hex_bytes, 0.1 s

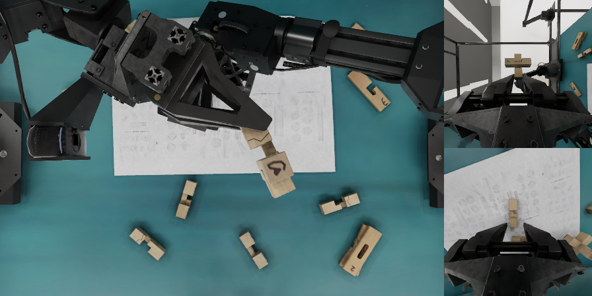R -29 669 121, -8 97 -25, -96 -1 29, 41. L 23 313 32, 86 0 -50, 0 100 0, 18. Camera 698, 0 100 2, 100 0 0

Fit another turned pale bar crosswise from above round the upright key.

7FF7FC8058008008005E4800800800800800800FFF
